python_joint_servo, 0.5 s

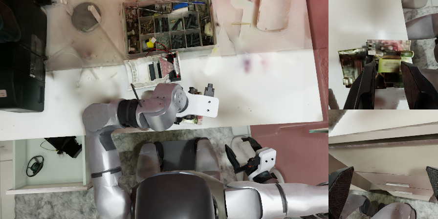R joints -4 -94 110 -24 41 -80 -30, 109 -195 -12, 82 34 -46, 19 -92 -33, 81. L joints -99 27 -57 -13 -43 82 -56, 210 -61 67, -11 -37 -92, -97 22 3, 26. Camera 151 -6 703, 11 5 -99, -6 -100 -5
right.servo_j([-0.073, -1.635, 1.922, -0.413, 0.713, -1.395, -0.524])
right.gripper.move(0.081)
left.servo_j([-1.729, 0.477, -0.989, -0.231, -0.756, 1.439, -0.982])
left.gripper.move(0.026)

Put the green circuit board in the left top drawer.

right.gripper.move(0.082)
left.servo_j([-1.573, 0.611, -0.848, -0.342, -0.799, 1.438, -0.922])
left.gripper.move(0.000)
